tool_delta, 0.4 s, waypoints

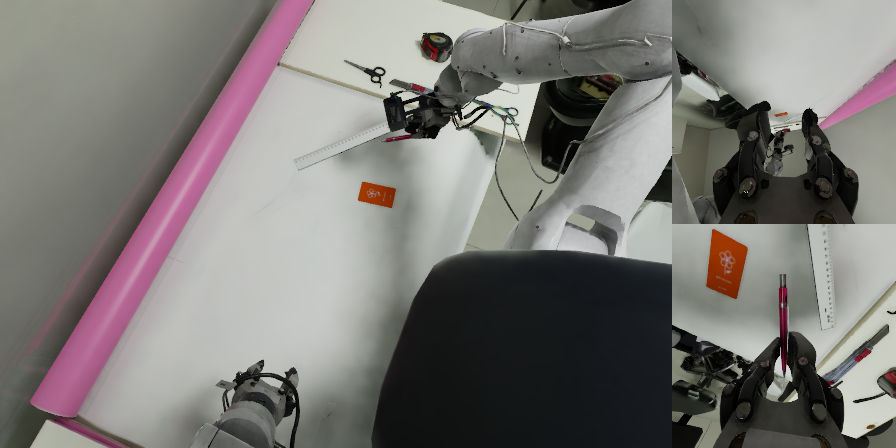R 184 823 568, -33 95 0, -15 -6 99, 9. L -108 753 34, 6 88 47, -89 -16 42, 40. Camera 917, 0 92 38, 100 0 0

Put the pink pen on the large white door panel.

R370597461477496549491 L500500500500500500501
